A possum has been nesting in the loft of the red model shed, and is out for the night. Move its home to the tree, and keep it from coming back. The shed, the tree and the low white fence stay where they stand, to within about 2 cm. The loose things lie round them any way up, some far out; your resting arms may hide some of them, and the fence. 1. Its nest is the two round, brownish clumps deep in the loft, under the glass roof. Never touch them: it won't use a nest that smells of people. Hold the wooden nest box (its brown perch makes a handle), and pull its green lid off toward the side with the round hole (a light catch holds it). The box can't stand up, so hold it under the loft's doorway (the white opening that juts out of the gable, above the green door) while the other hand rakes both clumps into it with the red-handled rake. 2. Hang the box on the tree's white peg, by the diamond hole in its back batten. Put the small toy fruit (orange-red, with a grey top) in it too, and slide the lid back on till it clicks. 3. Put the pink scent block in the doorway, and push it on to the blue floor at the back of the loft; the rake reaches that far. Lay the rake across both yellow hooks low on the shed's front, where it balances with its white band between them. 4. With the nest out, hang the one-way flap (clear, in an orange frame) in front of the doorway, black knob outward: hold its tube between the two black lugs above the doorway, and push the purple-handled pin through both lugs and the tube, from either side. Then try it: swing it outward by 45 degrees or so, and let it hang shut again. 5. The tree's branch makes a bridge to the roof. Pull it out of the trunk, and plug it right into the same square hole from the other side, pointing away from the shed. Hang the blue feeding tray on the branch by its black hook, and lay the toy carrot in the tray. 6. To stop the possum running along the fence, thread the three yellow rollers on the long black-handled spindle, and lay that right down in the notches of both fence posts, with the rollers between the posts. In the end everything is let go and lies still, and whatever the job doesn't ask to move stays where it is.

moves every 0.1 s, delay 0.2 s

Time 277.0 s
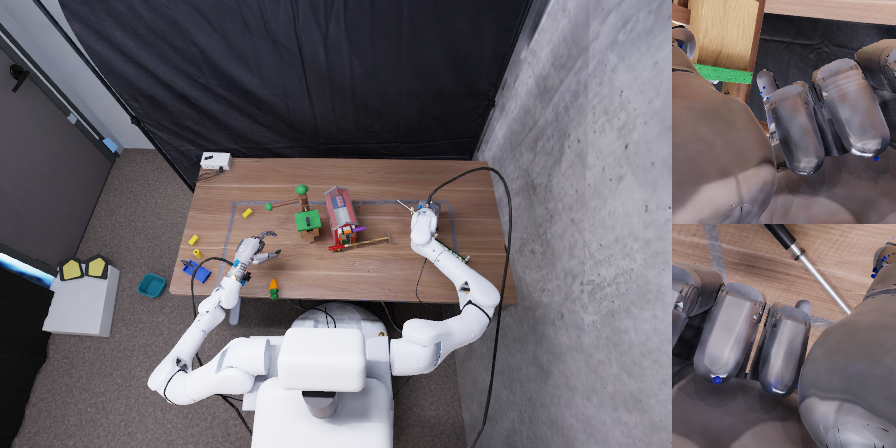C563 R588838427510599489435498424055e605765318 L435823392566565537470477593052e377777264

R521515499499505495500 L499502495503501508500
R519516498498504495500 L499503495503501507500
R526518500498505494500 L498504494504502510500
R531522499498506493500 L498505493504502511500
R522514500499504495500 L499503495503501507500
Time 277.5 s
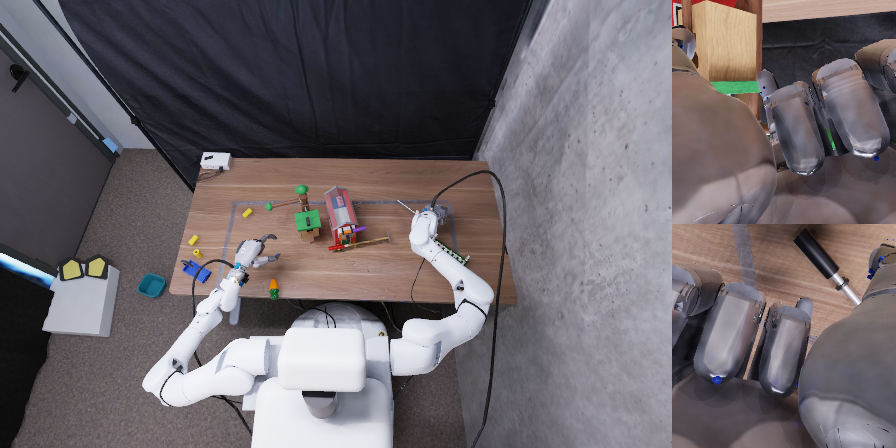C563 R599846426518597485429503430052e602768320 L435825389556572540478466592052e375774263

R509505500 L499504493504502510500
R501500501 L498506490507503515500
R500498502 L497506488508504516500
R500498502 L497508487508504516500
R500498502 L497508488508504517500
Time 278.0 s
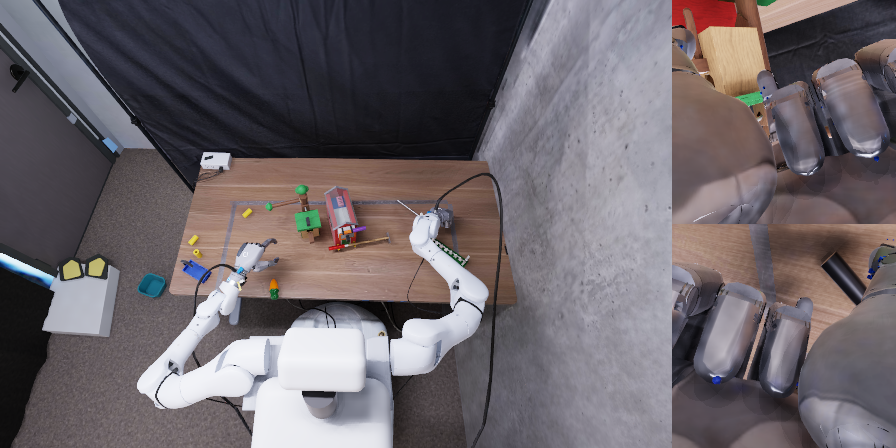C563 R606851425523596482426505433052e599770322 L434827385541579546491454588052e373770261

R500499502 L498508487508504517500
L497508487508504516500
L497508487508503516500
L497508487508503516500
L498507486508504516500
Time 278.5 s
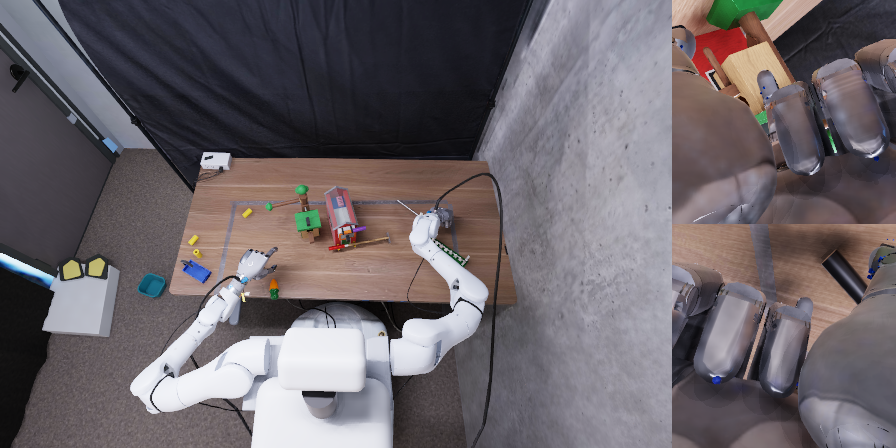C563 R606851426523596482426505433052e599770322 L432831380521580556514441579052e372766258

L497508485509504516500
L496508485509504516500
L496509485509504515500
L497509484509505515500
L496510484509505516500
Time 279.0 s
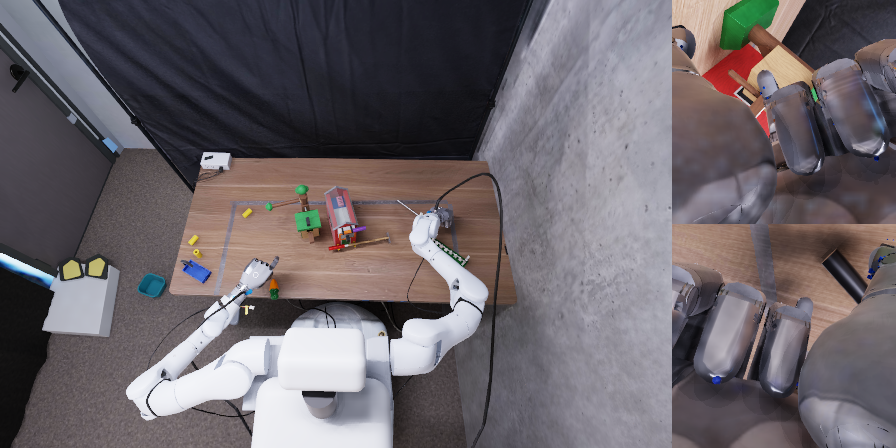C563 R606851426523596482426506433052e599770322 L430834373502572569538436566052e371763255

L494511484509504516500
L494511483509504515500e504502489
L494511483509504515500e504503489
L493511484509503514505
L493510484509504515505
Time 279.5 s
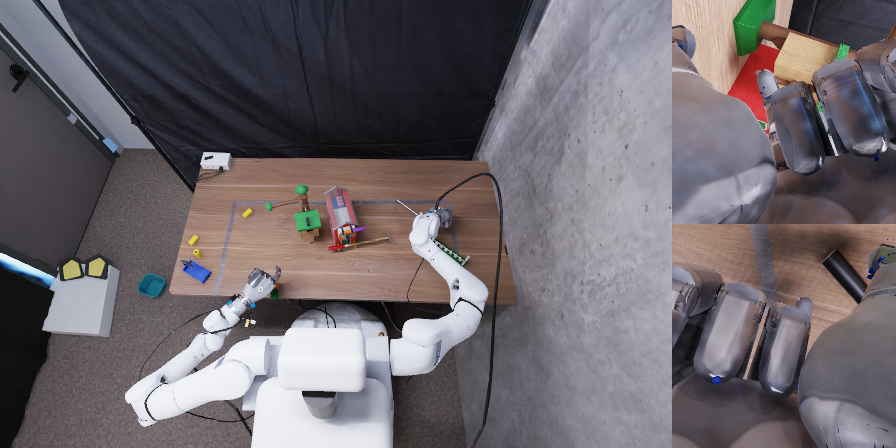C563 R606851426523596482426506433052e599770322 L429838366491557582562439549052e372762252

L494512481509505515500
Re498505498 L494513480508506515500
Re498505498 L496517476505507513500
R499503497 L498517475503507511500
R500502498 L499515479501506508500
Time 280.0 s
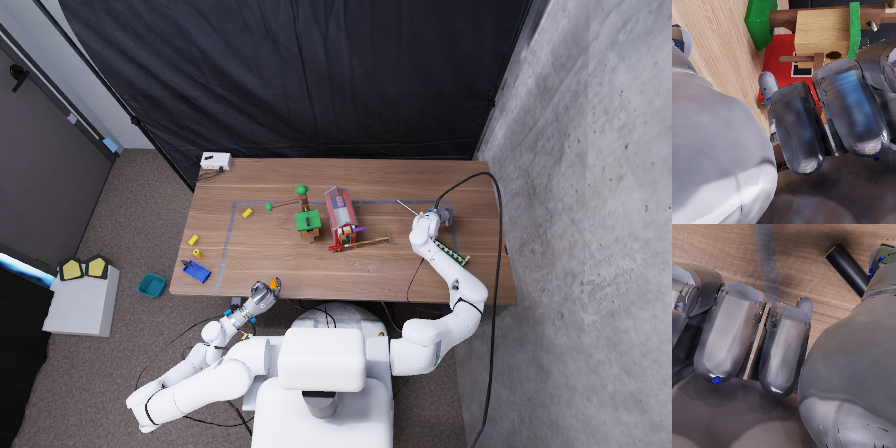C563 R607850427523596483426506433052e599771322 L427842357487538591582452532056e373762248

L499512483500505506500
L500509486500504506500
L501508487500504505500
L500506490500503503500
L499505493500502503500
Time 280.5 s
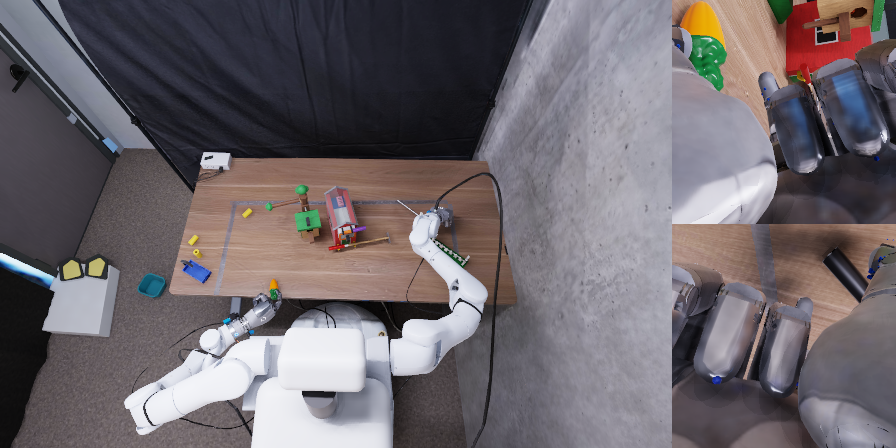C563 R607851426523596483426506433052e599771322 L427849348492535593590463522056e373761247

L500505493500502503500
L500505493500502502500
L500504494500502502500
L500504494500502502500
L500503496
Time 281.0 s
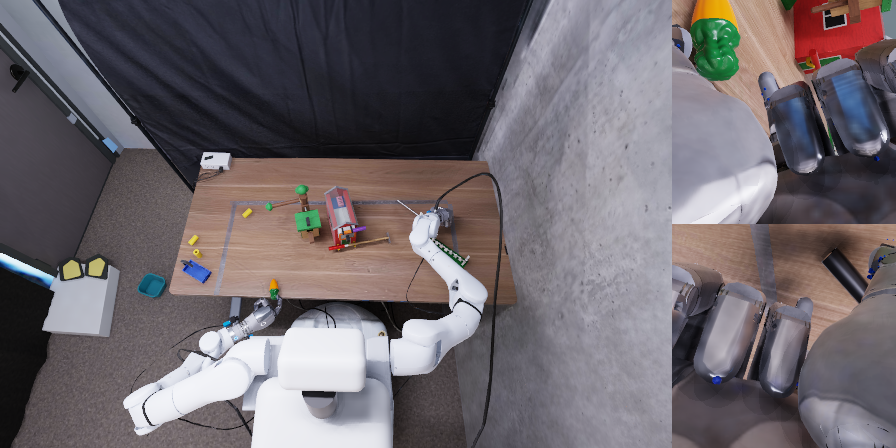C563 R606851426523596483426506433052e599771322 L427851345494534594593467518056e372760247

L499502498
hold
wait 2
L501501502
L502503504
L503506507500500501494
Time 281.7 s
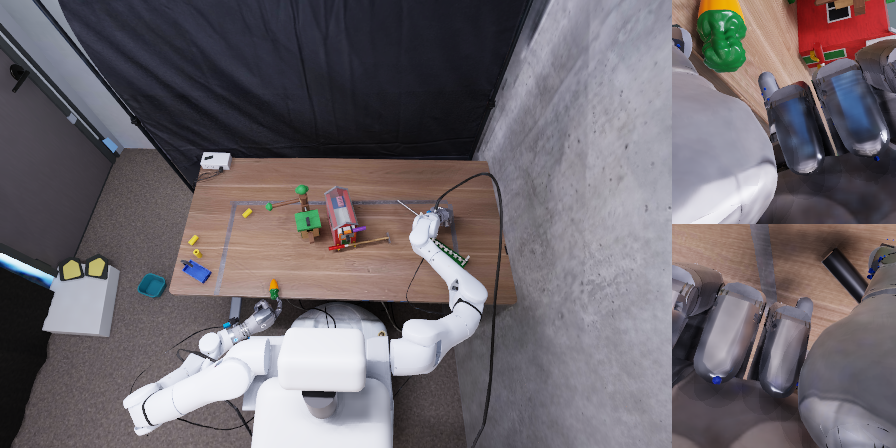C563 R606851426523596483426506433052e599771322 L427852343495534594593468517056e372760247

L504508510500499501494
L505508512500499500494
L505507512
L503504509
L503503508
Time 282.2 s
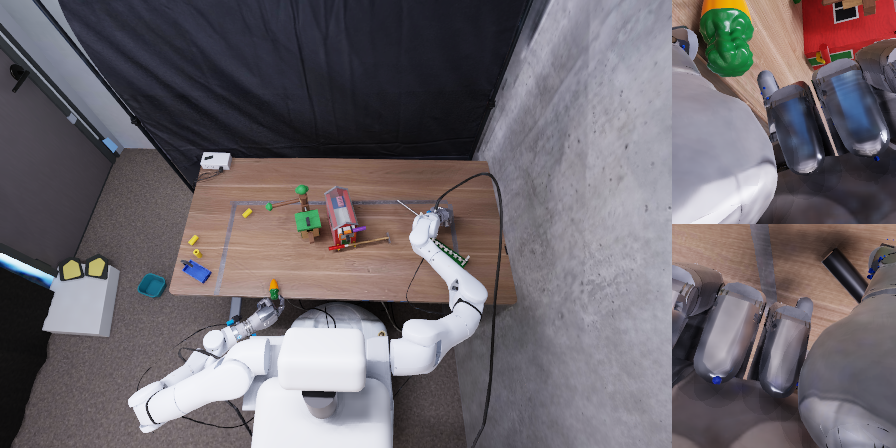C563 R606851426523596483426506433052e599771322 L429855347494535594593469517050e373764248

L503504506
L503505506
L502504506
L502504506
L503504506
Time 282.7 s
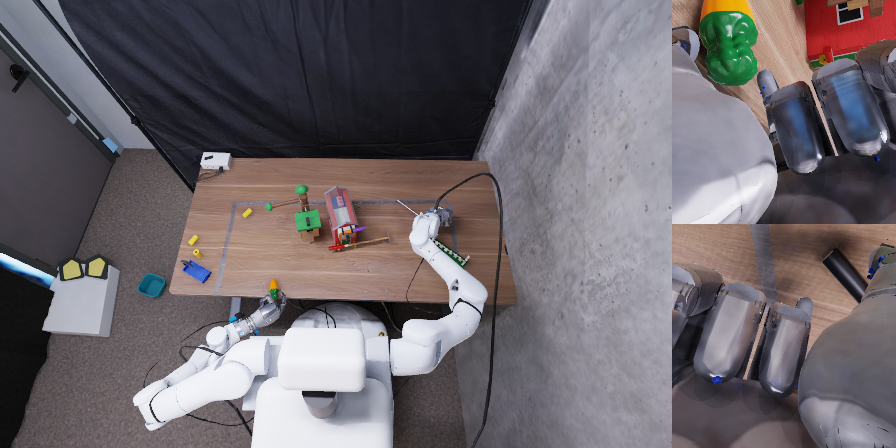C563 R606851426523596483426506433052e599771322 L430857350494534594593469517049e375767250

L502503504
L501501502
hold
L500500500499500500460
L500500501499500500460
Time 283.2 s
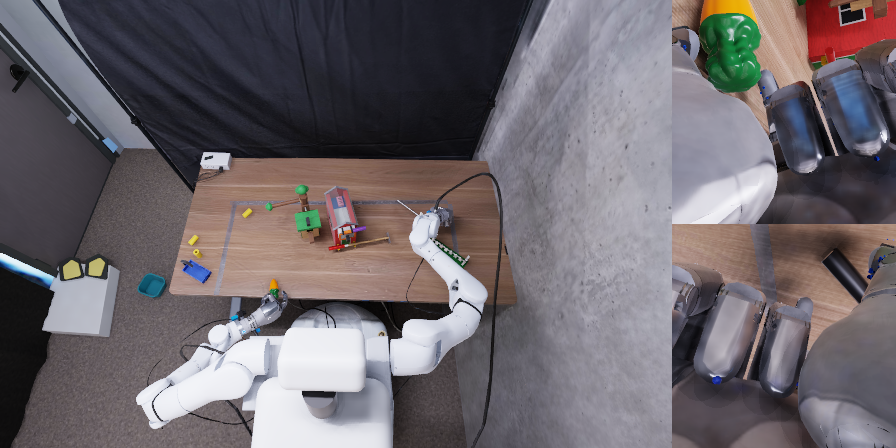C563 R606851426523596483426506433052e599771322 L431858351494534594593469517049e375769250

L500499501500500500478
L500500501500500500481
L500500500500500500481
L500500500500499500481
hold
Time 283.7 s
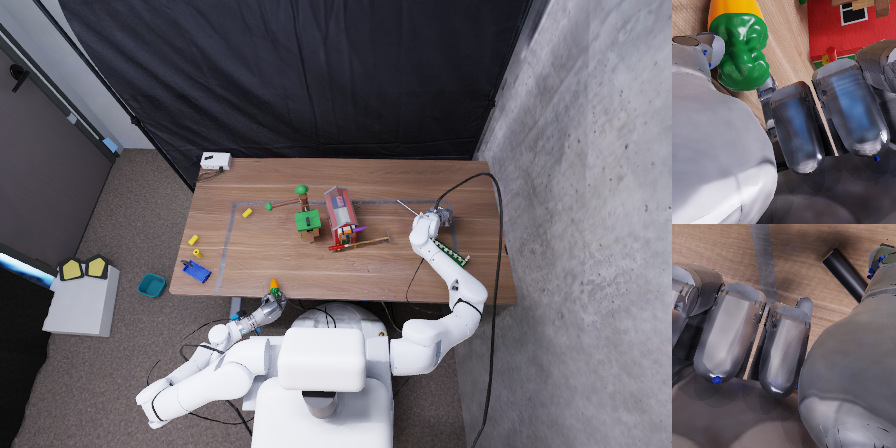C563 R606851426523596483426506433052e599771322 L431859351494535594593469517022e375769250

hold
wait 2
L500493500
L500487500
L494479503498500501490
L488474506497500502490
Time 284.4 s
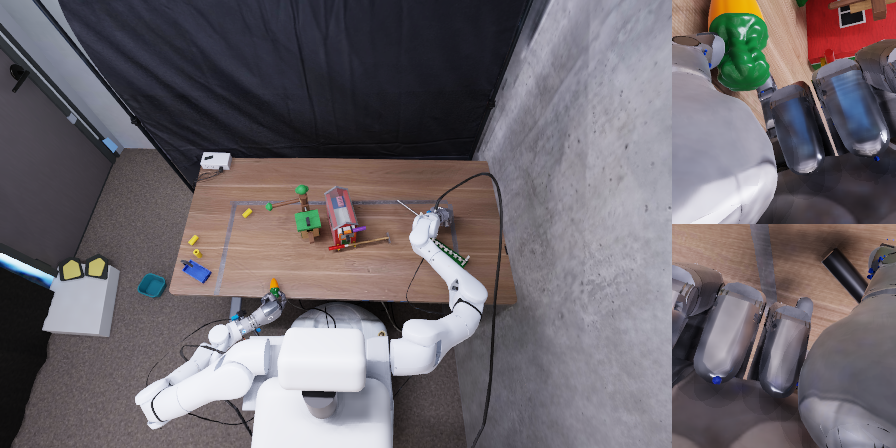C563 R606851426523596483426506433052e599771322 L431857352493535594593469518022e374767251

L479479511495500504490
L473489512493499505490
L470493514493499505490e496484499
L471492515493499505490e499491494
L467490519494497505490
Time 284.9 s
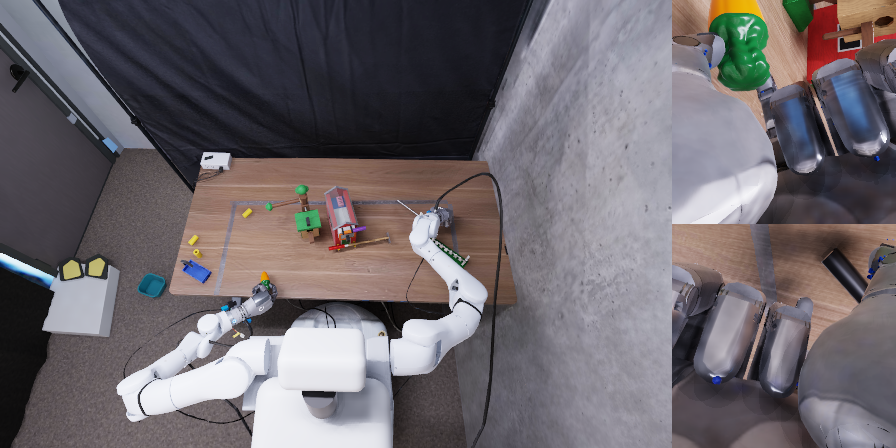C563 R606851426523596483426506433052e599771322 L422848357490542590594475522022e369754255

L467488521495498505490
L467490518494498505490
L466491519493497505490e498497504
L468491519493498505490e499500505
L466490520495496504490
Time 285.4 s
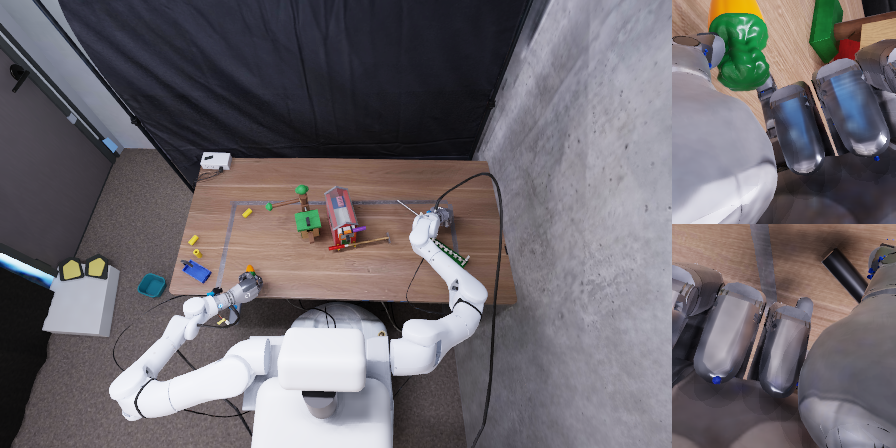C563 R606851426523596483426506433052e599771322 L407845365483552584595486529022e367749256

L464490520495495505490
L469493516495496504490
L469494514495494504490
L466497512495492504490e500504506
L472498510496494503490e501507503
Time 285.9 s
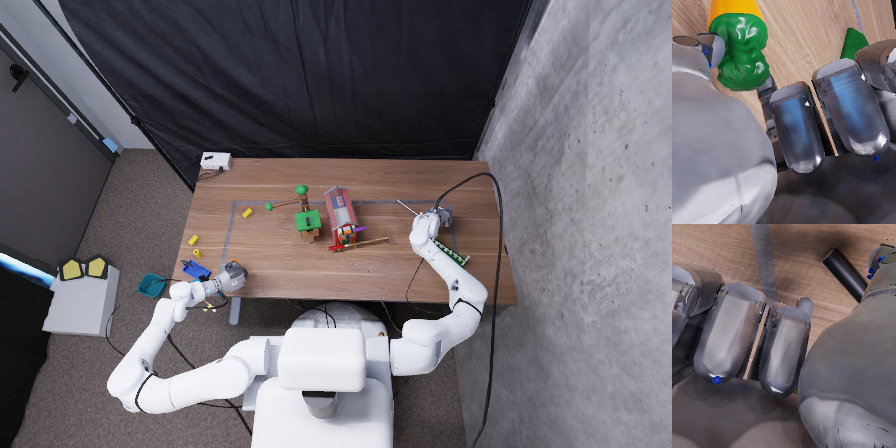C563 R606851426523596483426506433052e599771322 L391842372473560575593496536022e367748260

L472498509497491503490
L467501506496488503490
L475501503497492502490
L474502501497491503490
L469506499496486503490e502510498
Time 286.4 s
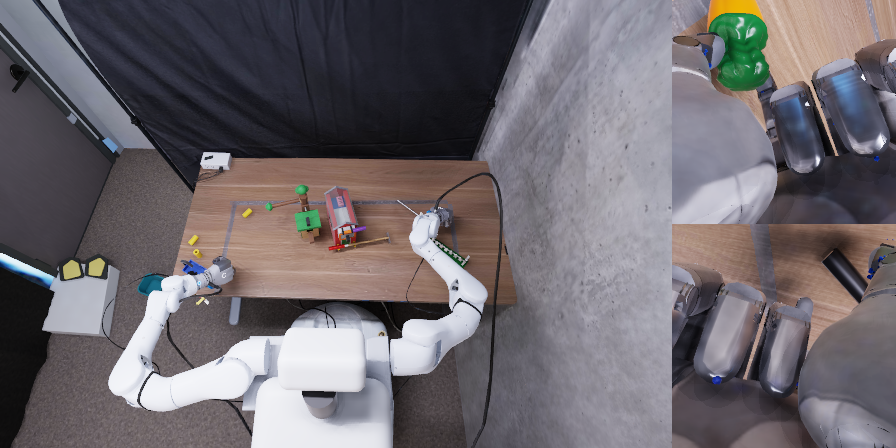C563 R606851426523596483426506433052e599771322 L376843375459564565586504550022e367750262

L477504499497490502490e503512497
L481504500499490501490
L478505499499489502490
L478507496497489502490
L487504497498494501490
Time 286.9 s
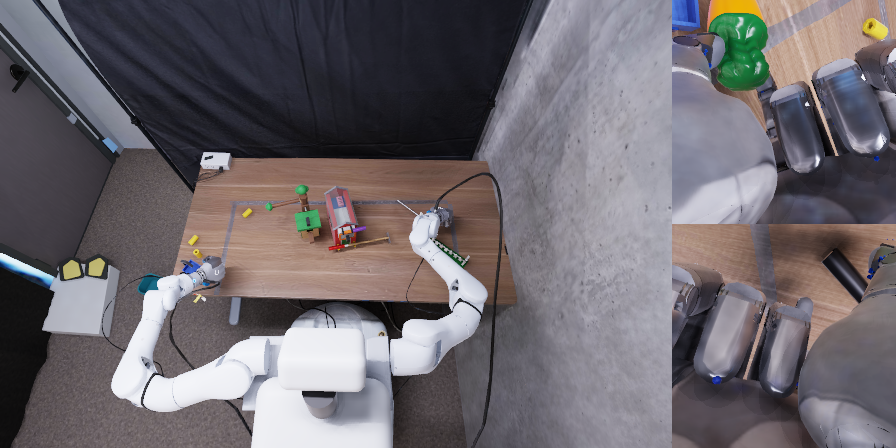C563 R606851426523596483426506433052e599771322 L364845374445565553575511565022e367753261

L489503499499495501490
L488504499499494501490e502509499
L488504498499494501490e503510499
L492502500499495500490
L493501500499496500490
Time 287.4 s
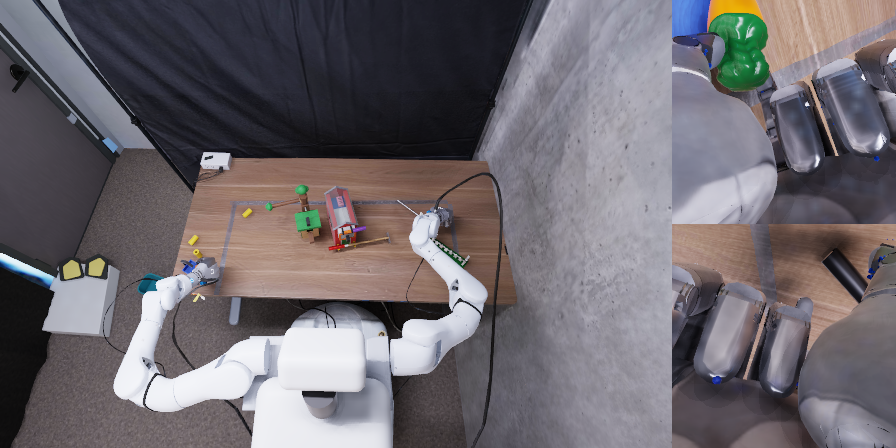C563 R606851426523596483426506433052e599771322 L357848372438565543566515573022e368754261

L492502499499497501490
L492503499500497501490
L493503499499497501490
L495502499499497500490
L497500500e502506499
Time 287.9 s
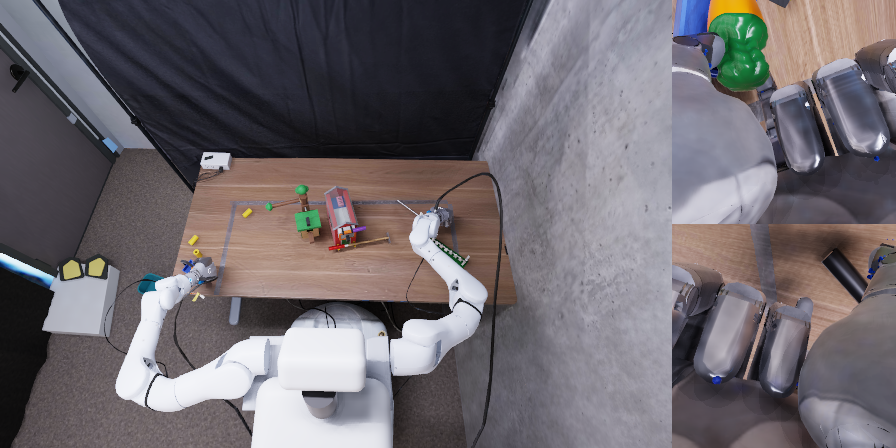C563 R606851426523596483426506433052e599771322 L353849372434565539561516577022e368756261

Le502506499
hold
L502500502
hold
hold
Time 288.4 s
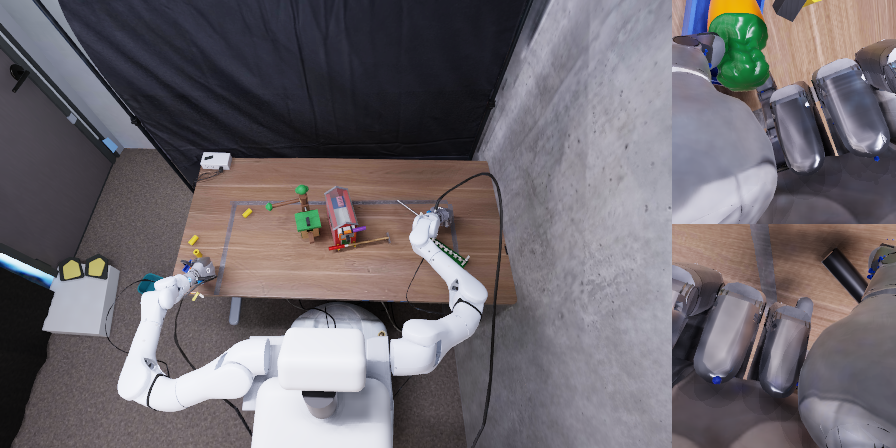C563 R606851426523596483426506433052e599771322 L352849372434565537560517578022e368758261

hold
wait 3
L498501501
L497502502
L494505504
L494506505
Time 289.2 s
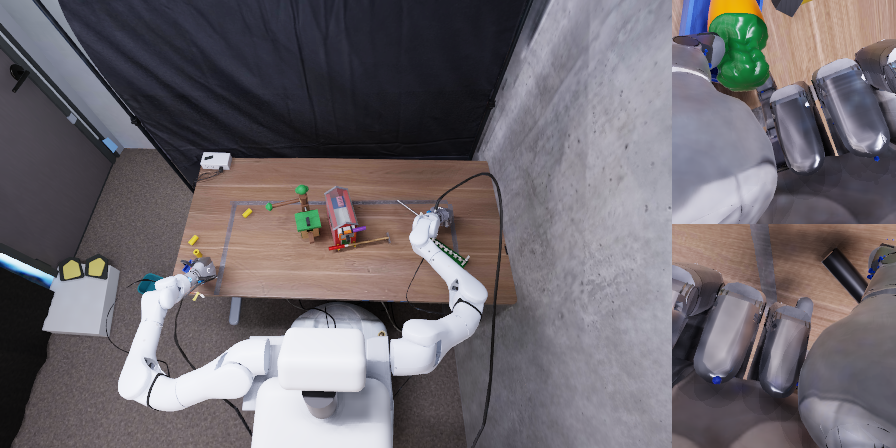C563 R606851426523596483426506433052e599771322 L352850372434565537560517578022e368758261

L494505504500501501490
L496503503
L497505502e502507502
L497506502e502509502
L498507502
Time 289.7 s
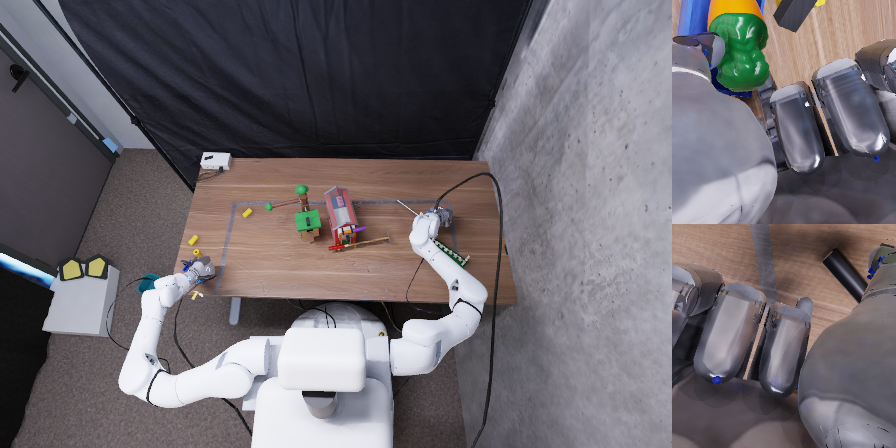C563 R606851426523596483426506433052e599771322 L350852374434565538561517578022e368758264

L498504501
L498502500
hold
hold
hold
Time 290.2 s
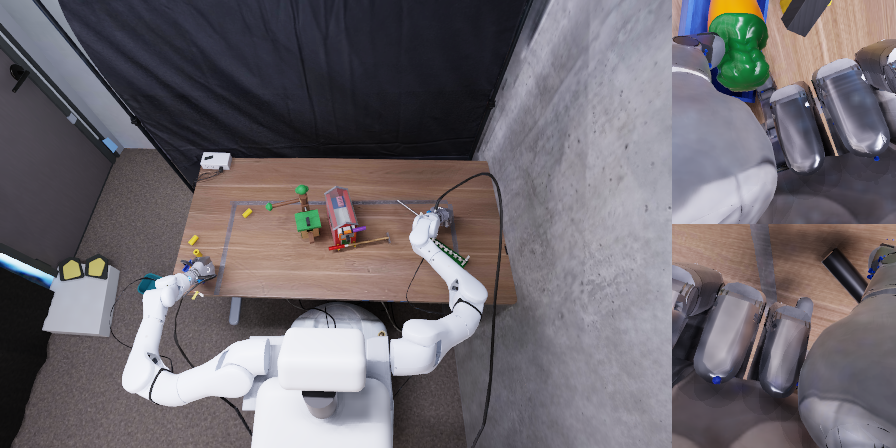C563 R606851426523596483426506433052e599771322 L349854375434565538561517578022e369760265

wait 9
L500500500500500500514
hold
hold
L500500500500500500489
L500500500500500500488
L500500500500500500495
hold
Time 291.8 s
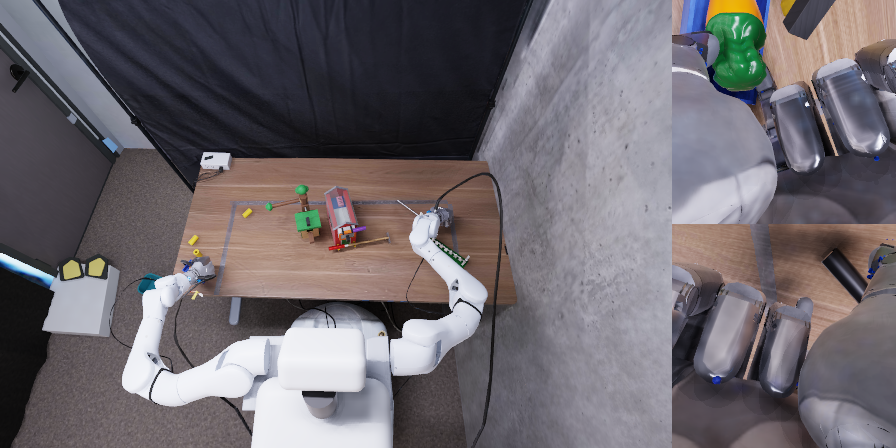C563 R606851426523596483426506433051e599771322 L349854374434565537561517578025e369760265

hold
hold
L500500500500500500517
L500500500500500500517
L500500500500500500507
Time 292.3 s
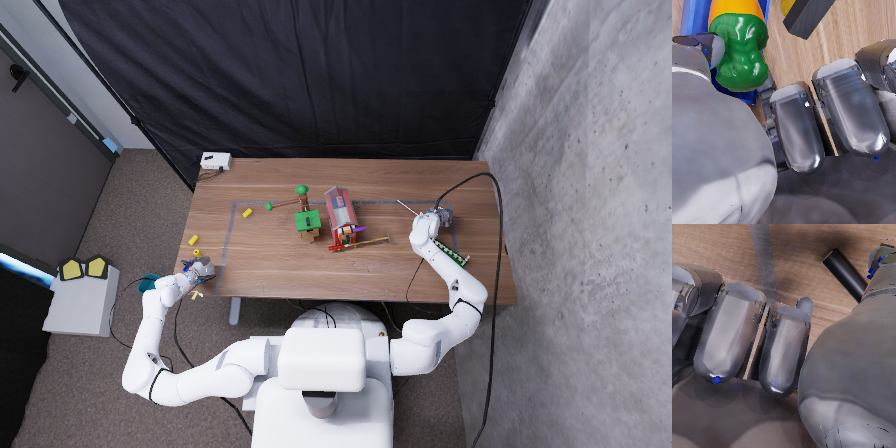C563 R606851426523596483426506433051e599771322 L349854374434565537561517578025e369760265

hold
hold
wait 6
L502497499
L503494498
L508488495
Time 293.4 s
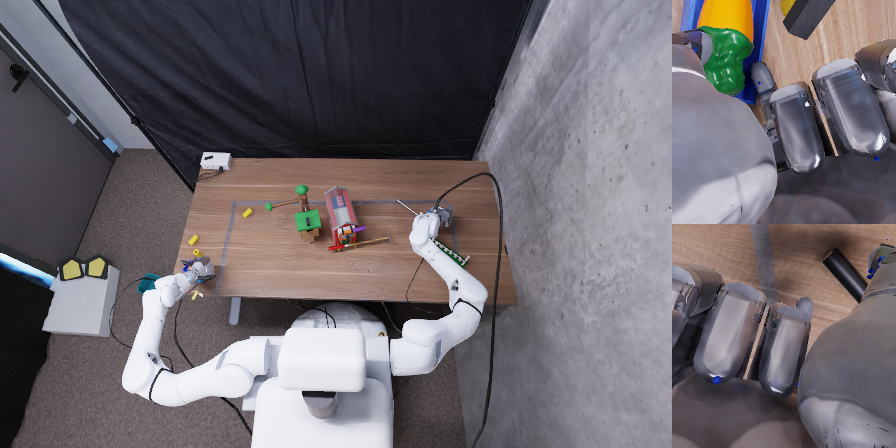C563 R606851426523596483426506433051e599771322 L349854375434565538561517578034e369760264

L512484492
L516483490501500501510
L516484489503499502510
L512494489507498504516
L507502491510498507512
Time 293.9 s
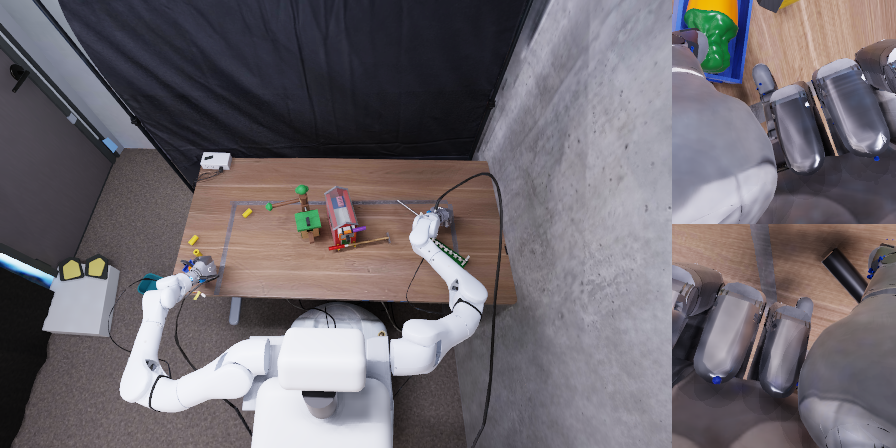C563 R606851426523596483426506433051e599771322 L354847372433563538560516578041e370760259

L505510491511497508518
L506513492512496508514
L506514492511497507519
L506513492510497505513
L504511493508497504506
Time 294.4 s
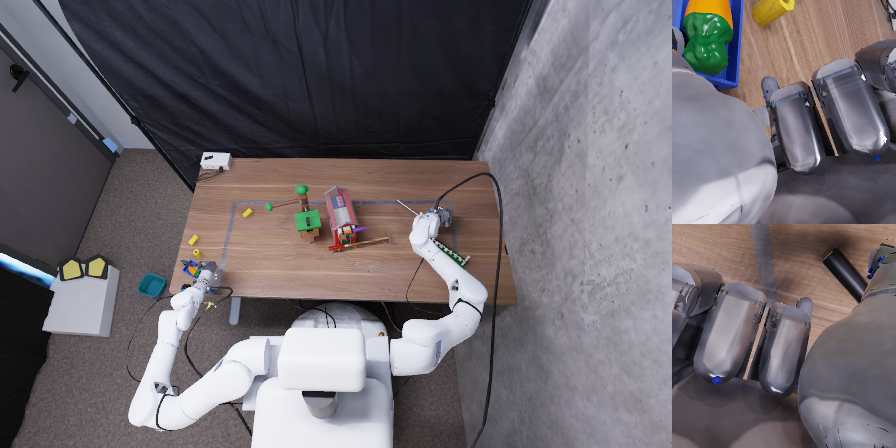C563 R606851426523596483426506433051e599771322 L355847370423544546554509583069e376766245

L504511494508497505513
L502510496509497506513
L503511495508498504506
L502508496504499502500
L500504498
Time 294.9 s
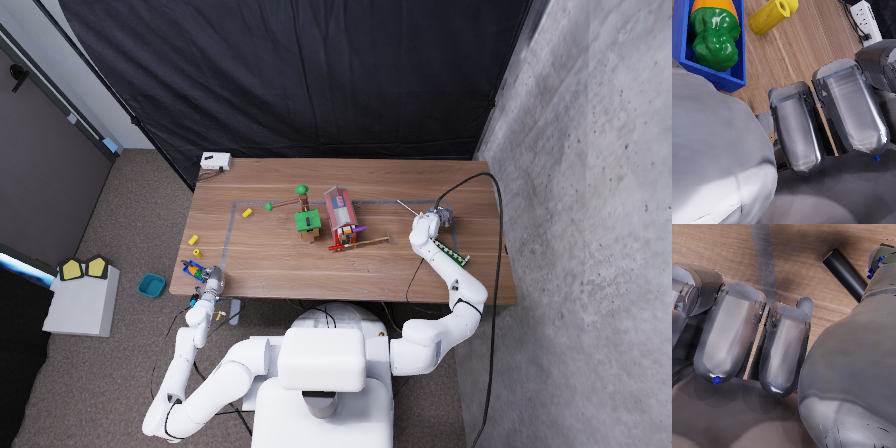C563 R606851426523596483426506433051e599771322 L356851369417527549551500586089e382773239

hold
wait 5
L498502501500499500491
L497503503500499500491
L494507507499500500492
L492509509
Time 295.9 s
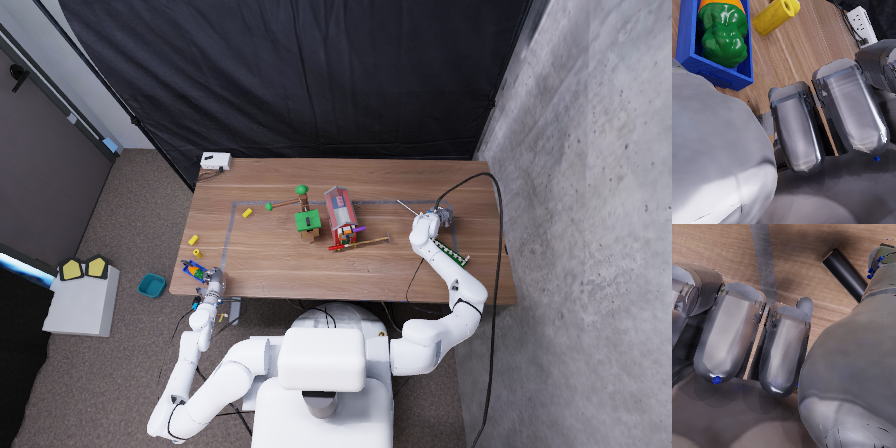C563 R606851426523596483426506433051e599771322 L356853368416524548549499587085e384775239

L493507508
L495506507
L496505507
L496505506
L496504506
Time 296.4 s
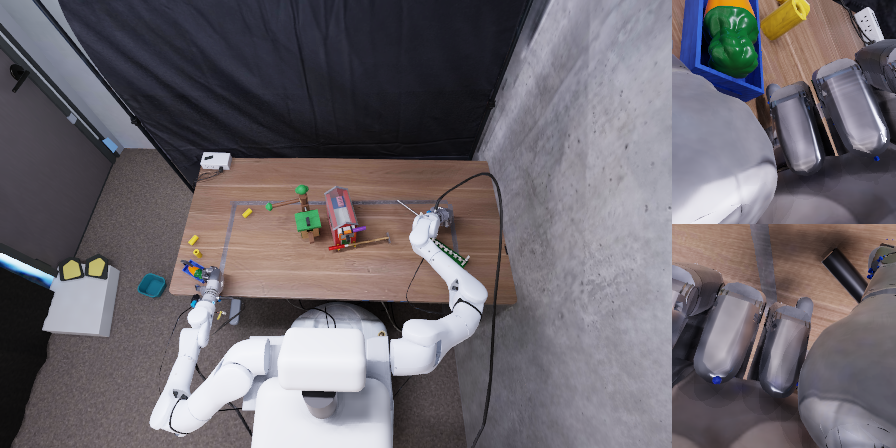C563 R606851426523596483426506433051e599771322 L352856371416525548549500587079e384778243

L496504505
L497503505
L497503505
L499502504
L500500502
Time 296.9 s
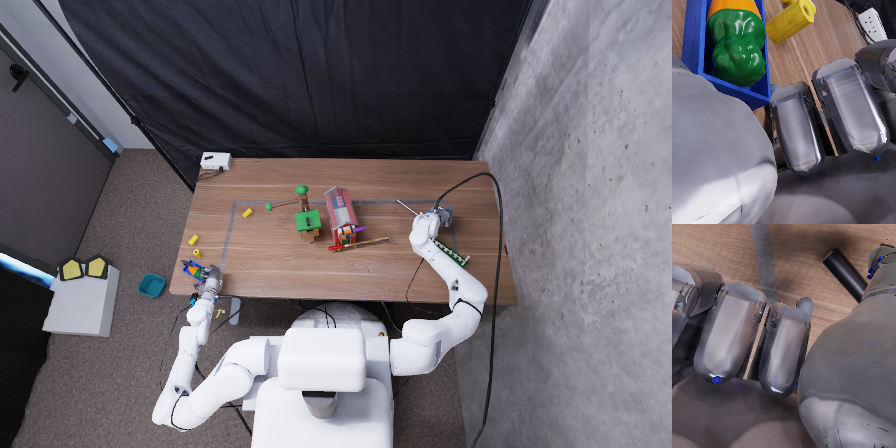C563 R606851426523596483426506433051e599771322 L350859373416525548549500587079e384779246

L501500501500501500460
L501500500500501500460
L500500500499500500460
L500500500499500500460
L500500500500500500460
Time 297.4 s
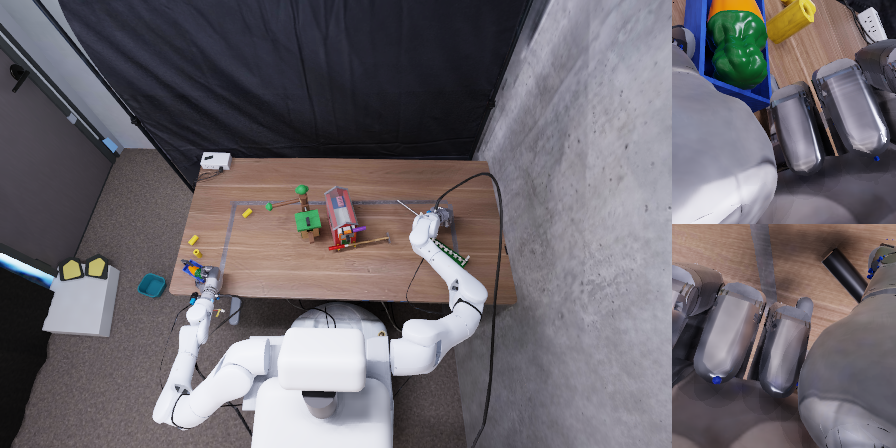C563 R606851426523596483426506433051e599771322 L350859374416525548550500587054e384780246

hold
hold
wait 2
L500495499
L500491499
L501478499
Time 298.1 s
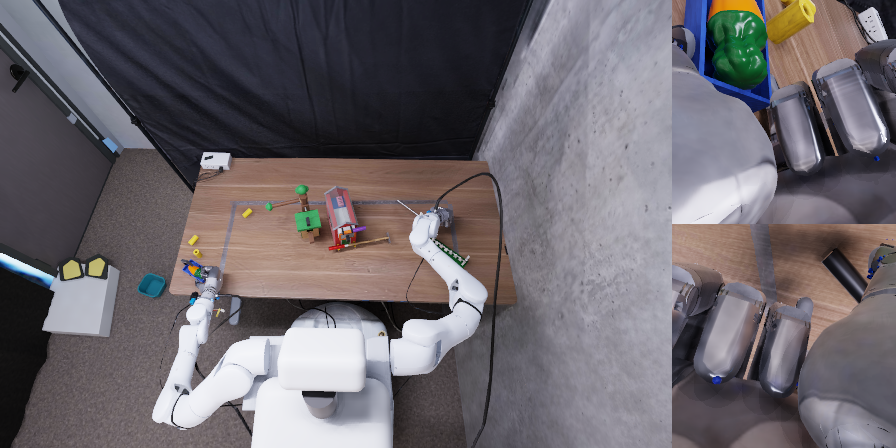C563 R606851426523596483426506433051e599771322 L350859374416525548550500587054e383779246

L501468499
L509461504500503500490
L517461508500506500490
L525470513501509501490
L529480516501510501490
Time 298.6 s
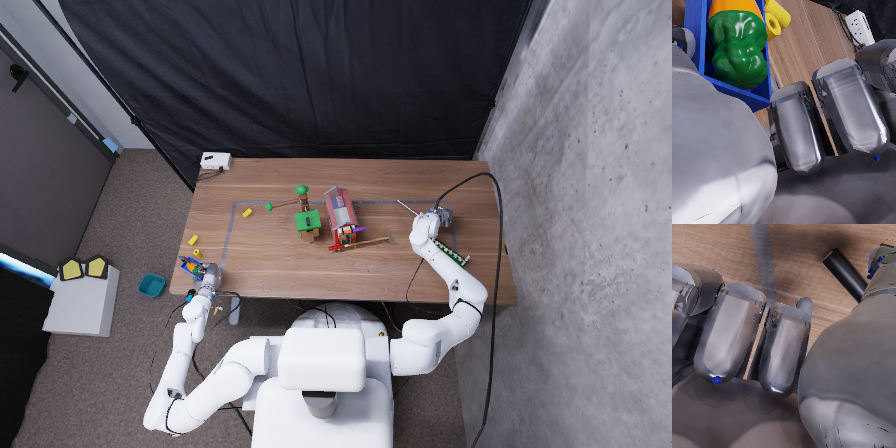C563 R606851426523596483426506433051e599771322 L353847374417527549551499586054e381774243

L530487517500510500490
L519490513500507500490
L519489513500507500490e492492509
L525488516500509500490
L531485519501511501490
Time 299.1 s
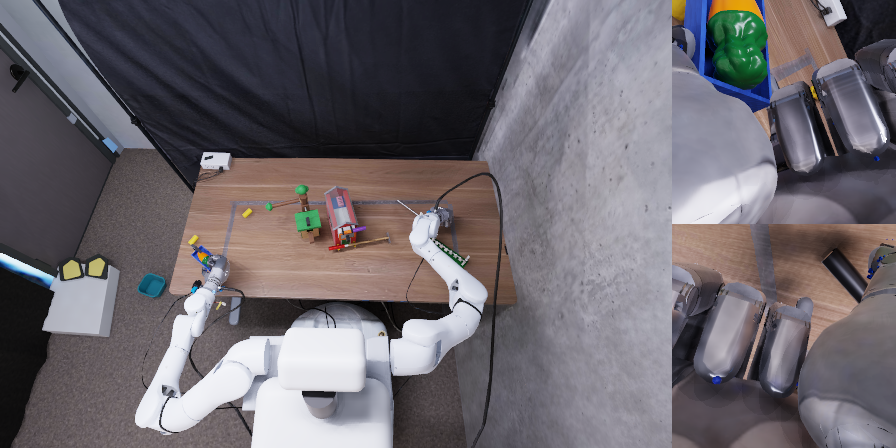C563 R606851426523596483426506433051e599771322 L365839381425526561563499578054e377769245

L520490513501507500490
L521490513501507500490
L526489516500508500490
L532486520500510500490
L521489514501507500490
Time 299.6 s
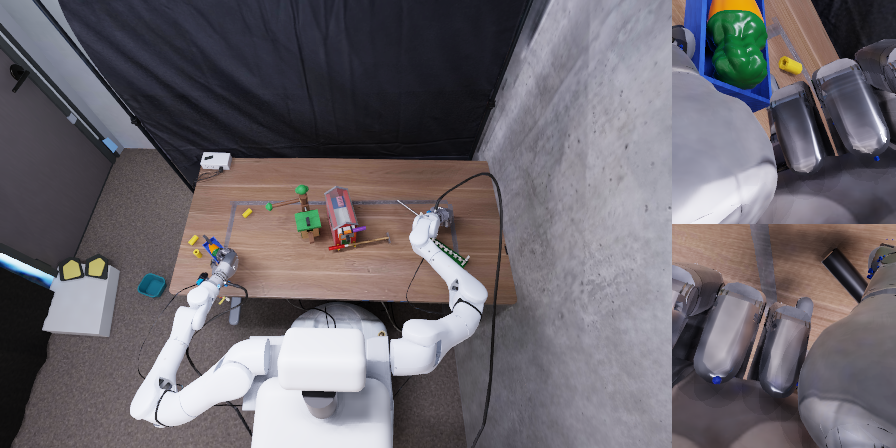C563 R606851426523596483426506433051e599771322 L377834387435526571573499568054e374766249

L521490513501507500490
L526489515500509500490
L532485520501511500490
L521489515501507500490
L520490514501507500490
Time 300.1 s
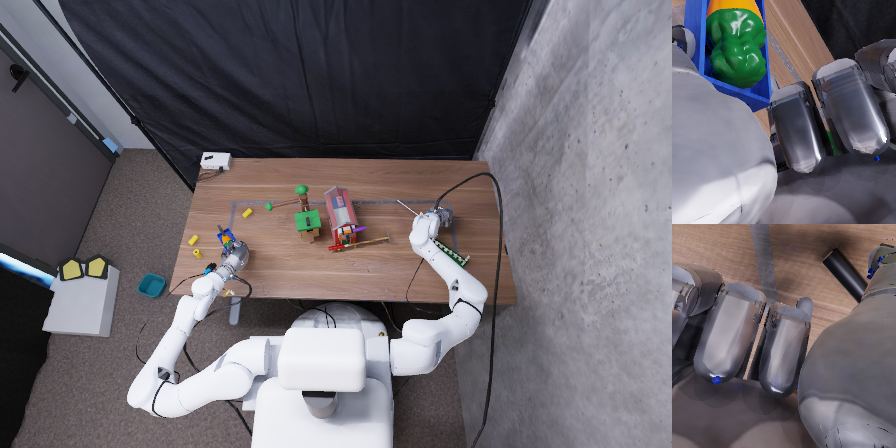C563 R606851426523596483426506433051e599771322 L390829394446526580583498556054e372764256

L526488516500509500490
L530485519500510500490
L519489514501507501490
L519490514501507501490
L525489516500508500490
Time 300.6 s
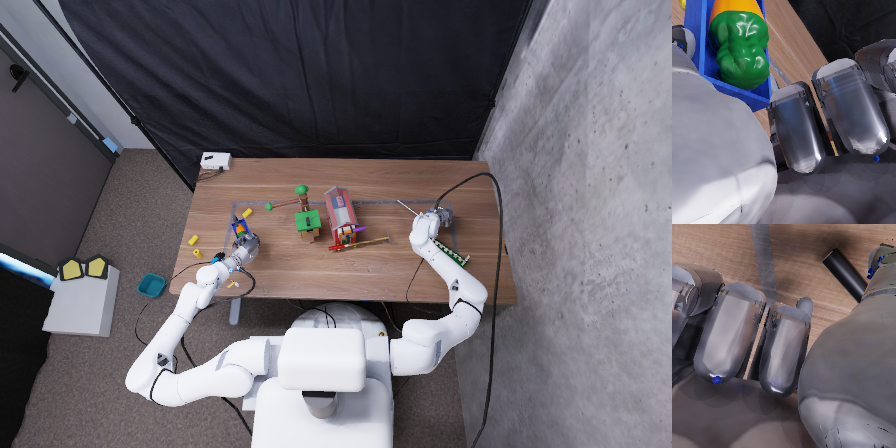C563 R606851426523596483426506433051e599771322 L402824401458526587590498544054e369762265

L528485519501509500490
L519488515501507500490e502509514
L515491512501506500490e504513510
L515490512501505499490
L514490512501504500490
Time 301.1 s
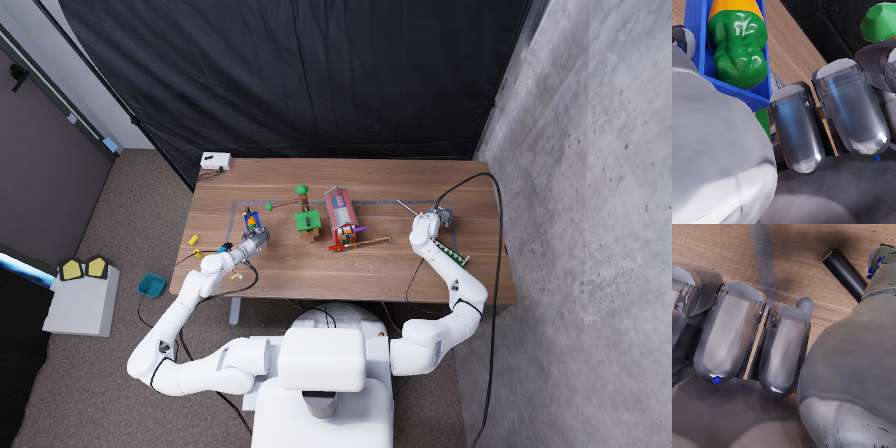C563 R606851426523596483426506433051e599771322 L413820407470527592595498532054e369762274

L511493509501503500490
L510494507501503500490e504510506
L508495506500503500490e504512505
L507494506
L506493506501502500490
